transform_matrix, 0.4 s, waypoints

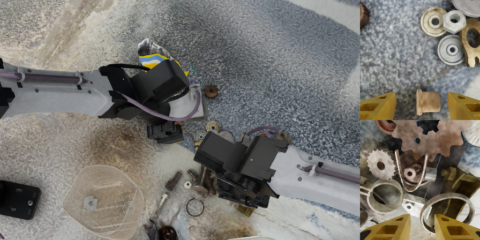R 104 -110 41, -1 0 -100, -8 -100 0, 21. L 236 44 29, 15 -42 -90, -95 -31 -1, 48. Camera -50 -17 842, 34 7 -94, 19 -98 0
right matrix: 0.996 -0.084 -0.005 0.104 -0.084 -0.996 0.001 -0.110 -0.005 0.000 -1.000 0.041; gripper: 0.021
left matrix: 0.277 -0.949 0.149 0.236 -0.851 -0.315 -0.420 0.044 0.445 -0.011 -0.895 0.029; gripper: 0.048

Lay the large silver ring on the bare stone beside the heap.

right matrix: 0.997 -0.080 -0.010 0.102 -0.080 -0.997 -0.013 -0.110 -0.009 0.014 -1.000 0.036; gripper: 0.020
left matrix: 0.283 -0.951 0.125 0.229 -0.868 -0.309 -0.388 0.050 0.407 0.001 -0.913 0.011
